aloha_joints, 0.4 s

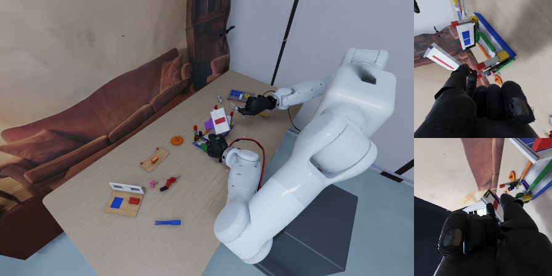R joints -99 -30 58 -113 -122 18 -35, 377 -102 222, 67 41 -61, -10 -77 -63, 26, tips 8 -131 189, 6 -165 191, -6 -136 119, 4 -135 105, 26 -135 103. L joints 62 -33 -8 -117 -35 10 56, 399 73 167, 44 -90 7, 83 37 -42, 11, tips 23 141 186, 22 164 183, -2 143 106, 14 142 90, 40 133 86. Camera 75 610 843, 39 -54 -75, -81 -59 0
[1.084, -0.579, -0.136, -2.048, -0.607, 0.177, 0.979, 0.12, 0.023, 0.141, 0.186, 0.022, 0.164, 0.183, -0.002, 0.143, 0.106, 0.014, 0.142, 0.090, 0.040, 0.133, 0.086, -1.722, -0.526, 1.012, -1.970, -2.130, 0.321, -0.606, 0.29, 0.008, -0.131, 0.189, 0.006, -0.165, 0.191, -0.006, -0.136, 0.119, 0.004, -0.135, 0.105, 0.026, -0.135, 0.103]

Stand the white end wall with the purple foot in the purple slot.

[1.114, -0.719, -0.169, -2.044, -0.625, 0.238, 1.049, 0.00, 0.023, 0.142, 0.186, 0.022, 0.164, 0.183, -0.002, 0.143, 0.106, 0.014, 0.142, 0.090, 0.039, 0.133, 0.086, -1.697, -0.563, 1.025, -1.954, -2.071, 0.380, -0.726, 0.31, 0.008, -0.131, 0.189, 0.007, -0.164, 0.190, -0.006, -0.136, 0.119, 0.004, -0.135, 0.105, 0.026, -0.135, 0.103]
